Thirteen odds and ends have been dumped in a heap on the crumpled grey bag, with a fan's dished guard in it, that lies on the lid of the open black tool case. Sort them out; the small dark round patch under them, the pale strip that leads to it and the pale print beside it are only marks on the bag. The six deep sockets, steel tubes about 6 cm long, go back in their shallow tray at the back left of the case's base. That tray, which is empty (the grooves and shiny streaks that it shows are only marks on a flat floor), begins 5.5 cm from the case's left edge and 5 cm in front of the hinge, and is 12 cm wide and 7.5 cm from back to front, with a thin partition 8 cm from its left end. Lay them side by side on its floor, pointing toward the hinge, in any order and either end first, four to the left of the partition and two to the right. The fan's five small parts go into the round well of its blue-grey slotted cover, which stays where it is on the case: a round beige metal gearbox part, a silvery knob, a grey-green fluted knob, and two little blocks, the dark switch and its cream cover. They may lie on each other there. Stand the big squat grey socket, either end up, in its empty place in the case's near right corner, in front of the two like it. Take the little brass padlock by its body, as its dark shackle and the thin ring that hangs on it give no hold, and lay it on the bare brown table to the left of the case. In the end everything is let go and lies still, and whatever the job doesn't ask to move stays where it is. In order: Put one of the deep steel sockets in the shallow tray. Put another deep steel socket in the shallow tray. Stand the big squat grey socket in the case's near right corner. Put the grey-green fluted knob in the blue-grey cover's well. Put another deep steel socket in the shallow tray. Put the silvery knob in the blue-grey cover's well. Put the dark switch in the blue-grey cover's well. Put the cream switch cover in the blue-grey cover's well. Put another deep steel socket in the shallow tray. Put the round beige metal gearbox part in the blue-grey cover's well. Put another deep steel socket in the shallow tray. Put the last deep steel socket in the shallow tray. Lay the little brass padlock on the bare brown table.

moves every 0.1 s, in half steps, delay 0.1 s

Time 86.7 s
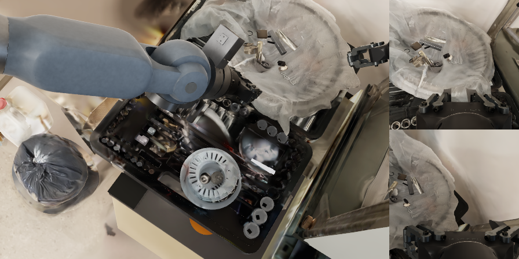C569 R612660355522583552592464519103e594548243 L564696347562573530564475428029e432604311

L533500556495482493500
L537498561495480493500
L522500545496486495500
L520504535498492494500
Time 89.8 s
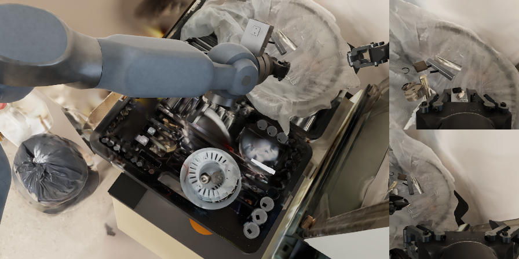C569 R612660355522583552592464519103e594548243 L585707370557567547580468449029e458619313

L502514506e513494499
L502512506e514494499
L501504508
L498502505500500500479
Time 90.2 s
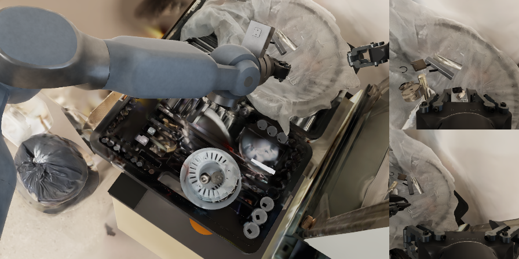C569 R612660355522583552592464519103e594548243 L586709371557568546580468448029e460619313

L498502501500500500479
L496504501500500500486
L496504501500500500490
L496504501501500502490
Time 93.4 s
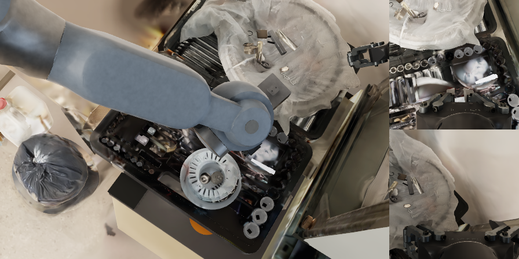C569 R612660355522583552592464519103e594548243 L552701315523595520566500425018e449594312

L468506437493512514490
L473510442494512513490
L476510451496510510490
L485506467496506506490
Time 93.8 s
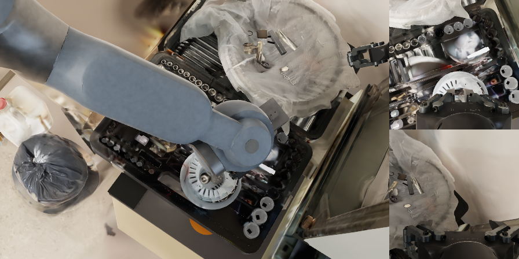C569 R612660355522583552592464519103e594548243 L545703302514598514559503420018e450592312

L492514480497504503490
L496520484499504503490
L495522483497504503490
L497518486
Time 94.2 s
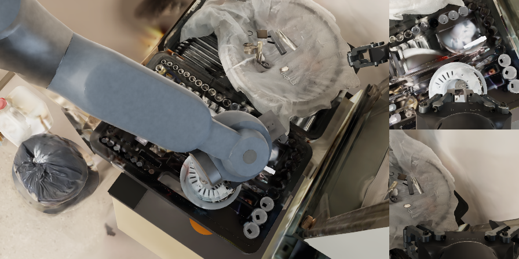C569 R612660355522583552592464519103e594548243 L543706299511599513558504418018e451592312

L498514490499502503490
L499512492
L501510491498502501490
L500512494
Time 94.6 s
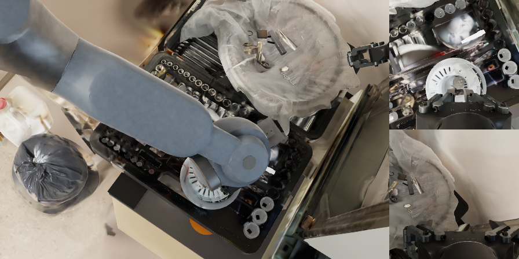C569 R612660355522583552592464519103e594548243 L542709298510599512556504417018e453594312

L499510492498502501490
L501508493
L502504495
L503502497
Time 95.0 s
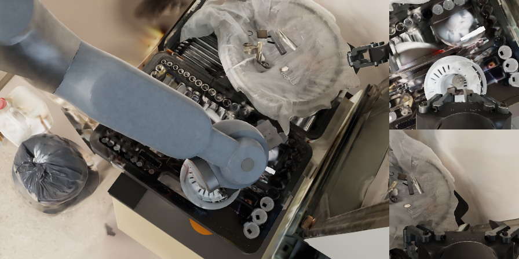C569 R612660355522583552592464519103e594548243 L541711297509599511556504417018e453595312

L503500497
L503500497
L503500497
L503500497
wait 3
L500506496
L498512494
L496514495
L495512498
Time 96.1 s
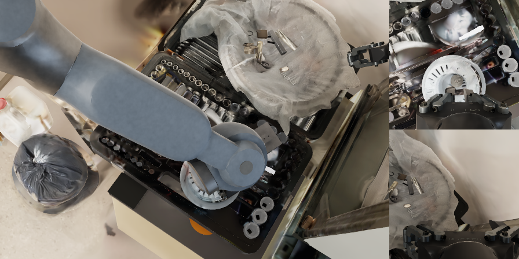C569 R612660355522583552592464519103e594548243 L541713296510599511555504417018e453596312

L497508499
L497508499
L498504501499500503514
L498502501499500503506
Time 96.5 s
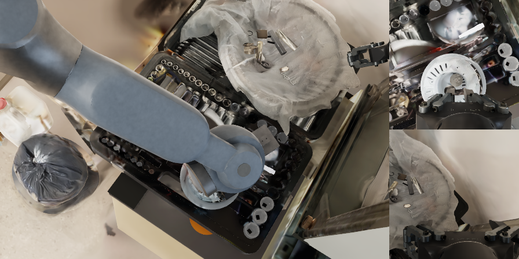C569 R612660355522583552592464519103e594548243 L541714295509599510555503417019e454597313

hold
L498496501
L498490501
L498484501
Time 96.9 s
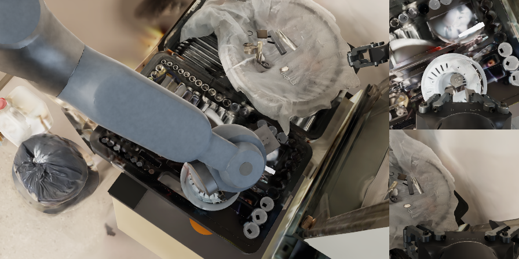C569 R612660355522583552592464519103e594548243 L541714295509599510555504417023e454596312

L498470501
L498458501
L500450504503500497500
L500448506504502494500
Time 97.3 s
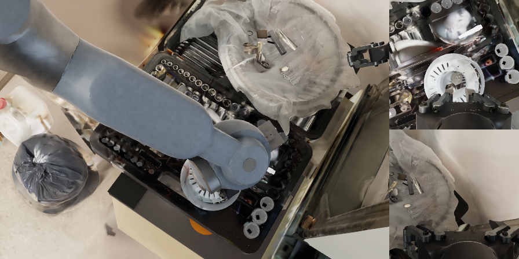C569 R612660355522583552592464519103e594548243 L541708295509599510556503417023e452593312

L514462529504504490500
L525472552507508484500
L521484552506504487500
L522492549506504487500e488488496
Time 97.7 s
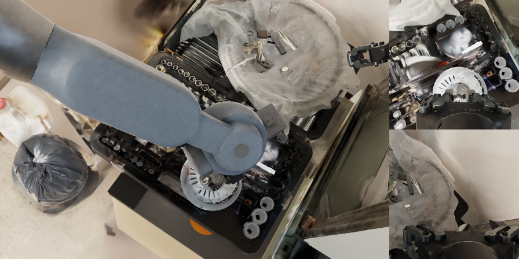C569 R612660355522583552592464519103e594548243 L544700302518597514553503415023e446590311

L529498557507506484500e492484497
L527498573509504486500
L514500546505502491500
L514502542503502492500e502480495
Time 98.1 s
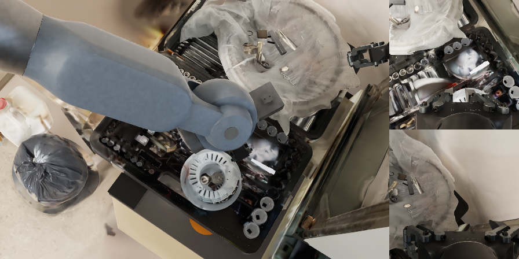C569 R612660355522583552592464519103e594548243 L550699314529594518549501413023e444589311

L524500555507506486500e504474494
L526496576511504485500
L512500547505502491500
L516502545504502490500e506488498
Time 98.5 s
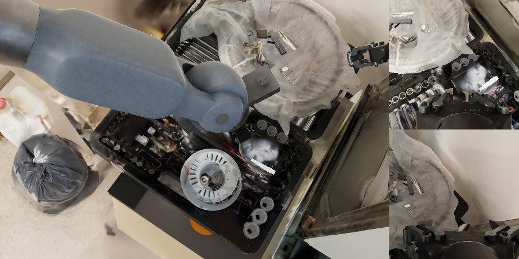C569 R612660355522583552592464519103e594548243 L556699324538590521546501411023e443588310

L527500556507506486500e507488497
L525498574511504485500
L515498548507502491500
L512504545505502491500
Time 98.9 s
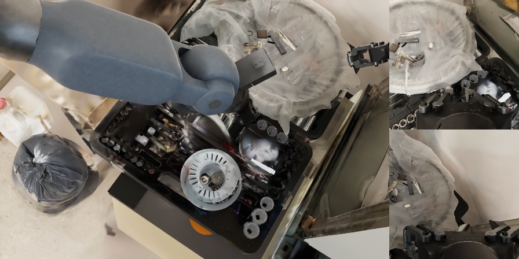C569 R612660355522583552592464519103e594548243 L561698334548585524542502409023e444588310

L526498559509504486500e508508503
L525502572509502486500e510514504
L513504544505502491500
L518504545505502491500
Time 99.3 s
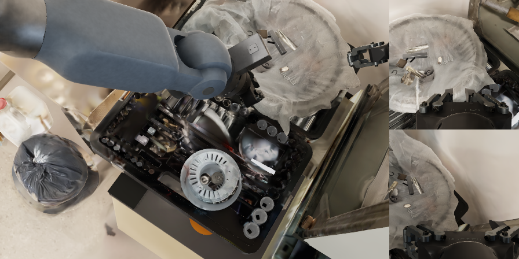C569 R612660355522583552592464519103e594548243 L567698346557578527539503408023e445591311

L526504554508504488500
L525506561508502488500
L513508544506500493500
L515510533505500496500
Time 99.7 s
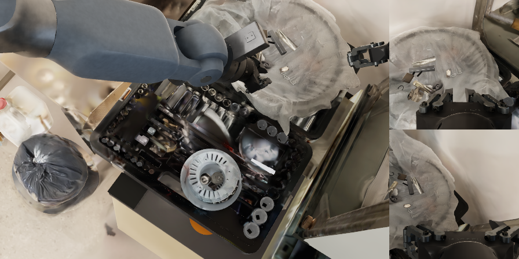C569 R612660355522583552592464519103e594548243 L572699356563572529537505407023e447596312

L519512525502502495500
L517514521502500495500e509532505
L511512522e504530505
L512508514501500497500
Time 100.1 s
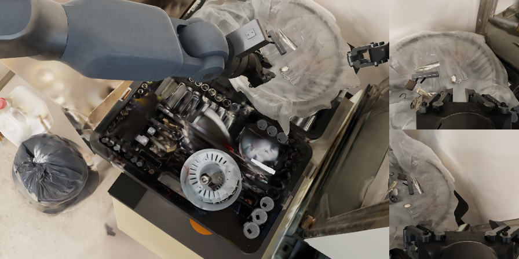C569 R612660355522583552592464519103e594548243 L575701359565570530536506407023e449599313

L510504513
L509504512501500497500
L509504512
L508506510502500499500
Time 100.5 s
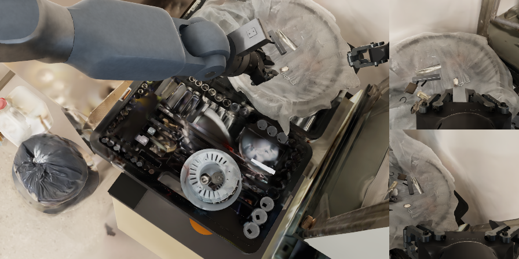C569 R612660355522583552592464519103e594548243 L577702361567568530536506407023e450602313

L508504510
L505504507501500497500e496518501
L502502506e492516501
hold
